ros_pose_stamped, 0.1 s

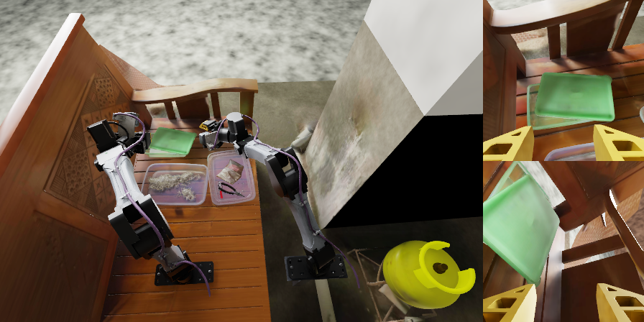R 533 171 136, 39 89 -24, 50 1 87, 39. L 429 374 261, 84 -15 -51, -18 -98 1, 37. Camera -155 45 971, 54 -3 -84, -5 -100 0
right_pose: {position: {x: 0.5332, y: 0.1712, z: 0.1365}, orientation: {x: -0.337, y: -0.711, z: -0.617, w: 0.017}}
right_gripper: {position: 0.0387}
left_pose: {position: {x: 0.4290, y: 0.3744, z: 0.2612}, orientation: {x: 0.866, y: -0.075, z: 0.492, w: 0.047}}
left_gripper: {position: 0.0372}

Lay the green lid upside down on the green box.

finished: true
